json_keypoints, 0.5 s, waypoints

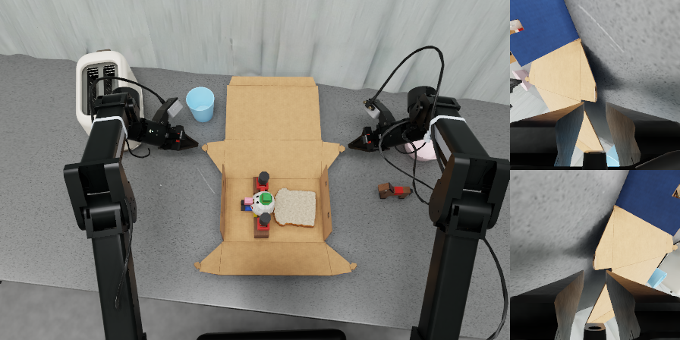R 502 -219 81, 12 66 -74, -33 73 60, 25. L 512 198 79, 8 -74 -67, 38 64 -67, 24. Camera 60 52 956, 40 -2 -92, -2 -100 1
{"right": {"points": [487.3, -298.3, 170.1, 509.5, -235.5, 67.8, 494.6, -202.6, 94.6]}, "left": {"points": [502.3, 286.7, 159.5, 520.3, 212.1, 64.6, 503.5, 183.6, 94.3]}}

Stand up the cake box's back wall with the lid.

{"right": {"points": [490.8, -300.2, 160.0, 511.6, -232.4, 60.6, 496.0, -200.9, 89.1]}, "left": {"points": [501.6, 287.1, 157.8, 518.9, 211.7, 63.4, 502.0, 183.0, 94.1]}}
